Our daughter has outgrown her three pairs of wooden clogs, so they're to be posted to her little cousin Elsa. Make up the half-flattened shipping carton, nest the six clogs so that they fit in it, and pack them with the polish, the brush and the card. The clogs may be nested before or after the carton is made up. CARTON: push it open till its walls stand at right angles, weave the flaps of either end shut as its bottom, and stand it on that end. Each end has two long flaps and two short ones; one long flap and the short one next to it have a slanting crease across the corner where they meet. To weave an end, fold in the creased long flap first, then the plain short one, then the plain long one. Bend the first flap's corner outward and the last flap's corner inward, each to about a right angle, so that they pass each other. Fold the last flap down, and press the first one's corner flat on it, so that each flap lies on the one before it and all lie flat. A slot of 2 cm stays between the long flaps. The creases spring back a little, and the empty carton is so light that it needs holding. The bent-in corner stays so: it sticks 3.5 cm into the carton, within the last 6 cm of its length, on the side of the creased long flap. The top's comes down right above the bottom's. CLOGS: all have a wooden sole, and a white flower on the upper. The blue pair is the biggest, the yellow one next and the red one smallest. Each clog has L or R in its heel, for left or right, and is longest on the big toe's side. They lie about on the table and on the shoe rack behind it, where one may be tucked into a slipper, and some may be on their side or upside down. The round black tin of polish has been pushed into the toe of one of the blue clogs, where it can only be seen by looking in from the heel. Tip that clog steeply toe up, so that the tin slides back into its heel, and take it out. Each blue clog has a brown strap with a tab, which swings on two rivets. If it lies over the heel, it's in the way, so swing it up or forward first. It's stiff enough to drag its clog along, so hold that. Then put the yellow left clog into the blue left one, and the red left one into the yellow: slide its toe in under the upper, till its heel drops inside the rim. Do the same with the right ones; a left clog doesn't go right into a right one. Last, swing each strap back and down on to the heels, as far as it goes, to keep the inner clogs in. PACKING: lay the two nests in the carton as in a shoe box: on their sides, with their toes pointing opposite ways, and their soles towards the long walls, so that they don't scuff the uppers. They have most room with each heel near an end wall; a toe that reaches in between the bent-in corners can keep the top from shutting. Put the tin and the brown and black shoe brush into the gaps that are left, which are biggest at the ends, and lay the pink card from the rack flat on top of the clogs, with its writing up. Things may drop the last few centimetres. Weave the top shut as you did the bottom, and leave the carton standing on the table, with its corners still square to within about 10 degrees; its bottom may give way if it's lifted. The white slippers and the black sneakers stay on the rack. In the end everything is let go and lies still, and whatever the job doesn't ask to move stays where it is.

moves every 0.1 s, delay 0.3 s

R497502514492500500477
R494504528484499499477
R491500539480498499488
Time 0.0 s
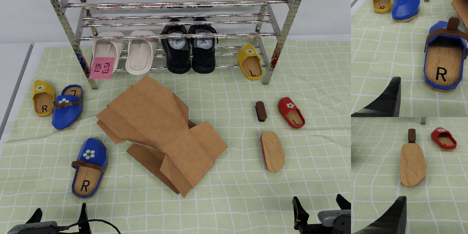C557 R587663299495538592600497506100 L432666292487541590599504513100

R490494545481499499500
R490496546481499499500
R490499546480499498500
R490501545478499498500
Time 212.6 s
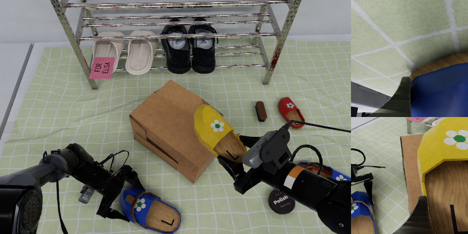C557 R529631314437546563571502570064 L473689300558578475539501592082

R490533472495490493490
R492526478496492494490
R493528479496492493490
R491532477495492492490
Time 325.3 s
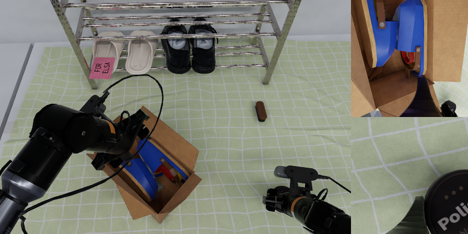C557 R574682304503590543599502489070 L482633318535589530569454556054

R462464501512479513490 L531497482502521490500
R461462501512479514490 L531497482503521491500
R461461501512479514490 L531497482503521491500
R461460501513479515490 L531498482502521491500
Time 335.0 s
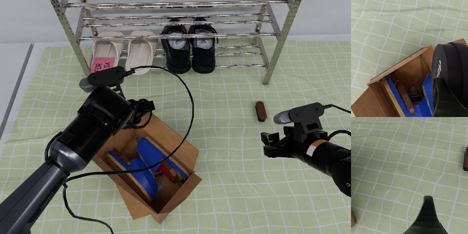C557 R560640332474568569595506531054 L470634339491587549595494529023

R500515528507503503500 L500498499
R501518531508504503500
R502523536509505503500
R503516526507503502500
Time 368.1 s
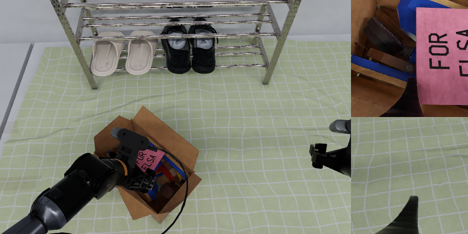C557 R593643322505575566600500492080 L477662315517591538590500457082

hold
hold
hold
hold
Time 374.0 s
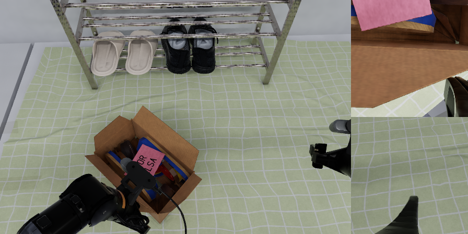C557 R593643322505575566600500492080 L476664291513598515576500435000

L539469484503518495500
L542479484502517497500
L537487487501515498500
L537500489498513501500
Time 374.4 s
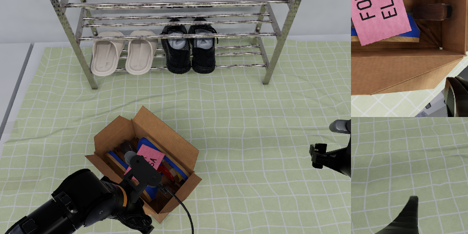C557 R593643322505575566600500492080 L482651290519597518570500429000

L539508492497512504500
L538512494496511505500
L531522499496506505500
L522532505496503505500
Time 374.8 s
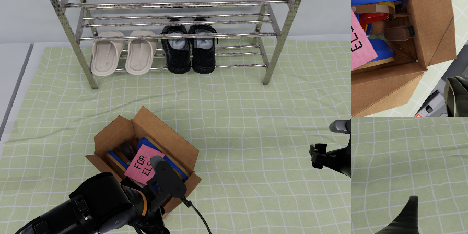C557 R593643322505575566600500492080 L494647286524596516557499418000

L515525505497501503500
L510515503
L500504507499498500500
L493499511499495500500
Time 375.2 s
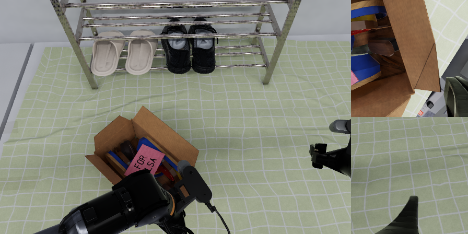C557 R593643322505575566600500492080 L502654286518598510552499414000

L486495516499492500500
L481491519499490500500
L479491521500488500500
L480492522500488499500
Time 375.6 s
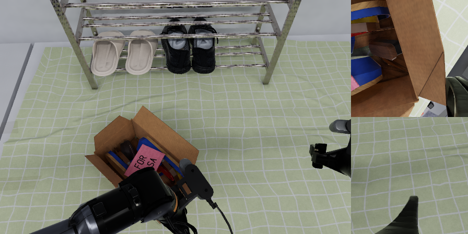C557 R593643322505575566600500492080 L502656288517598510554499416000

L486497521500490499500
L490500520500491499500
L497504517501494499500
L501507517501495499500
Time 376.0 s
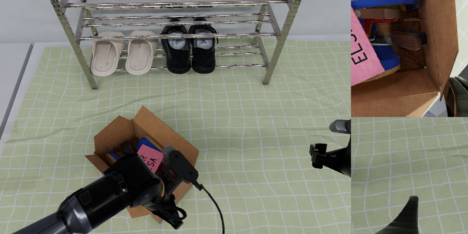C557 R593643322505575566600500492080 L495655294515598511564499423000

L504507513501497499500
L504506510
L495493505501496498500
L485482503503494496500
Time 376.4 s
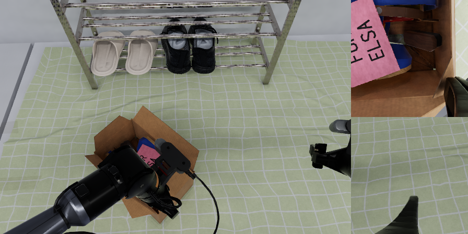C557 R593643322505575566600500492080 L493655298514598513568500427000

L484468494507493493500
L486459483510494490500
L490455476511494489500
L493455472512495488500
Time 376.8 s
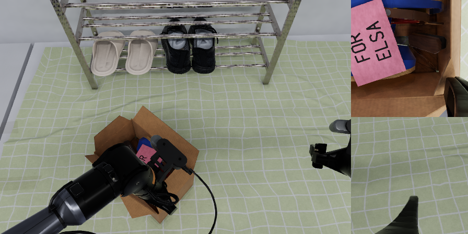C557 R593643322505575566600500492080 L491652299517597516571500430000

L496470481508496492500
L498486491504497496500
L499497499
L500500500
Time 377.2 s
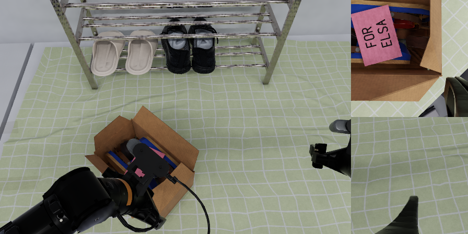C557 R593643322505575566600500492080 L488637292527591530575500434000

hold
hold
L503505504500507504540
L506509508500515507540
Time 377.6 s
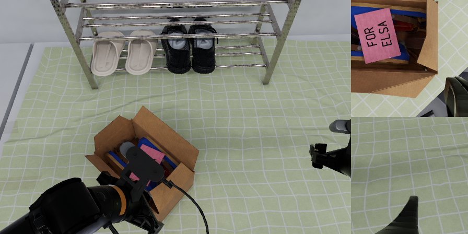C557 R593643322505575566600500492080 L487635291528590533576500435000

L508513512499522510540
L511514514499524510540
L512514514499524510532
L511513514499524510516
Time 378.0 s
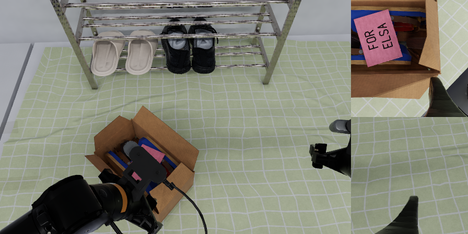C557 R593643322505575566600500492080 L488637292527591531570504429037

L511513514499524510500
L510514514499524510500
L510515514499524510500
L510515514499524509500
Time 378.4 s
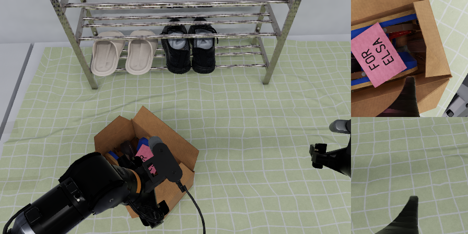C557 R593643322505575566600500492080 L491641296523595523548510413075

L509520512497521509500
L508525511497518508500
L505531507496511507500
L504534505495505505500
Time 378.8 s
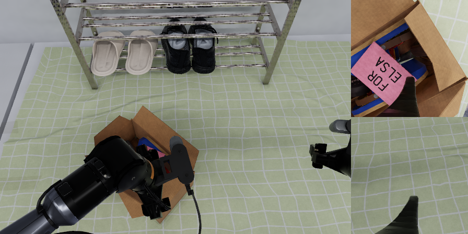C557 R593643322505575566600500492080 L493647301517597517519513403075

L510524497497507503490
L516513489498511501490
L520504485500516500483
L521501483500518500488
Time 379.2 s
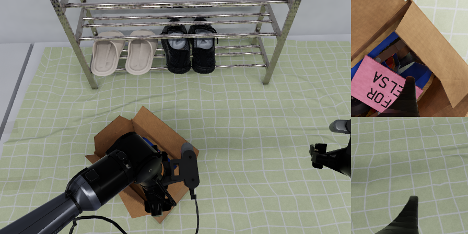C557 R593643322505575566600500492080 L494655302511599511509510401073

L515501490501520501494
L509501497502522501500
L503501501502524502500
L501500503502524502500
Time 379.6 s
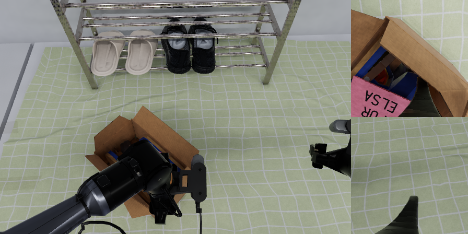C557 R593643322505575566600500492080 L499656298511599510494511401055

L500500504502524502491
L500500504502523502491
L500501504502523502495
L500501504502523502500
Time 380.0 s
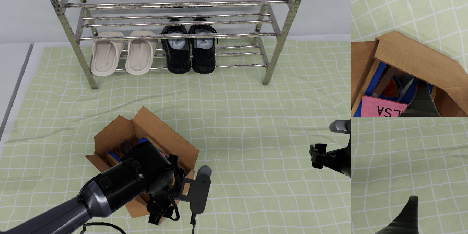C557 R593643322505575566600500492080 L499656297512599510469514406052

L500502505502523502500
L500502506502524503500
L501502506502524503489
L501503507502524503489
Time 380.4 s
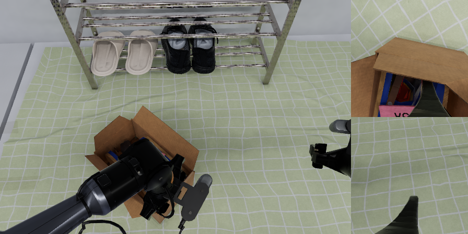C557 R593643322505575566600500492080 L499655298513599511446516417046

L502505508502523503494
L503507509502523502500
L503506507501516501500
L503504505500509500500
